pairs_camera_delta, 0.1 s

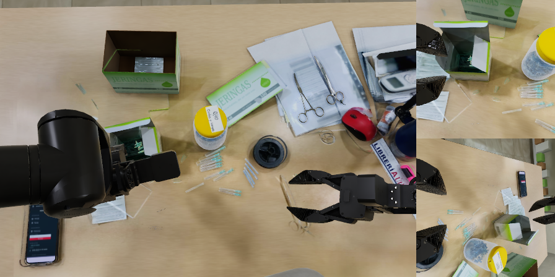R 182 124 781, -76 6 65, 13 -96 24, 49. L -185 55 806, -4 -7 100, 21 98 8, 31. Camera 967, 0 -24 -97

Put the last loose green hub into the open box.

R: position x=+0 y=+0 z=+0 rotation rx=+0.1 ry=+0.0 rz=+0.0 grip=+1 | L: position x=+0 y=+5 z=-17 rotation rx=+0.5 ry=+0.6 rz=+0.4 grip=+9
